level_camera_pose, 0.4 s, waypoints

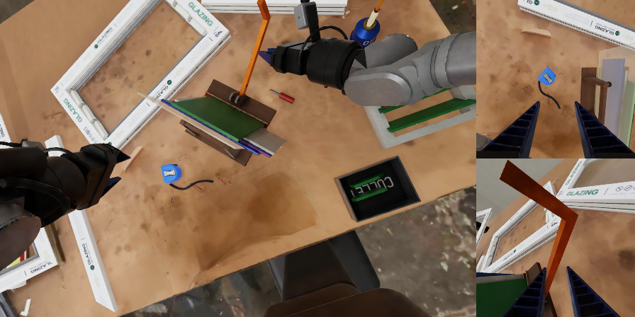R -56 581 319, -74 42 53, 66 60 45, 30. L -354 440 20, -16 96 23, 50 -12 86, 51. Camera 692, -22 97 8, 98 22 0
R486645330426542553566560545030 L412610255484596523550488586051

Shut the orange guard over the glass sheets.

R477647333426542552566560546029 L412610255483596522550489586052
